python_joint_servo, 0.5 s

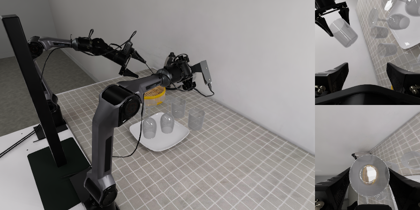R joints 8 102 -95 51 36 9, 509 -121 302, 70 56 -43, -7 -56 -83, 80. L joints -19 84 -69 -52 29 -33, 396 88 283, 64 -62 -46, -37 27 -89, 78. Camera -98 -715 684, 50 67 -54, 80 -60 1
right.servo_j([0.139, 1.783, -1.662, 0.885, 0.635, 0.152])
right.gripper.move(0.080)
left.servo_j([-0.332, 1.470, -1.207, -0.900, 0.499, -0.568])
left.gripper.move(0.078)

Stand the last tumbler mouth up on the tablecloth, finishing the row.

right.servo_j([0.080, 1.805, -1.668, 0.577, 0.572, 0.114])
right.gripper.move(0.074)
left.servo_j([-0.452, 1.317, -0.949, -0.556, 0.209, -0.500])
left.gripper.move(0.067)
